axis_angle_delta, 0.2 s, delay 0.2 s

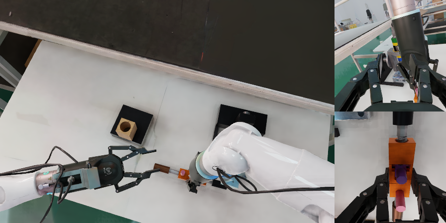R 352 -47 45, -2 11 -99, -100 6 3, 32. L 347 63 231, 40 -92 0, -88 -38 -29, 46. Camera 232 5 931, 34 7 -94, 20 -98 0

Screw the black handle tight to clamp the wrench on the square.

right position: 0.1 -0.9 4.9; rotation: -0.13 0.21 -0.97 15.6; gripper: 0.0
left position: 0.4 -1.2 0.0; rotation: -0.39 0.92 -0.01 17.4; gripper: 4.5
